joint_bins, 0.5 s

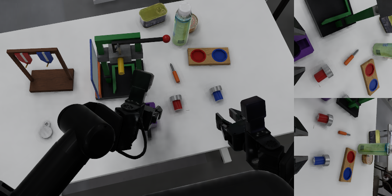R joints 19 -53 22 -123 -55 21 -32, 374 -236 117, 76 13 -64, 17 -98 0, 35. L joints -27 20 -49 -97 61 55 33, 445 -20 96, 49 -35 -80, -50 -87 7, 55. Camera 136 32 900, 39 -6 -92, -16 -99 0

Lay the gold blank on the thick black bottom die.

128 128 128 128 128 128 128 87 126 146 126 123 123 127 107 134
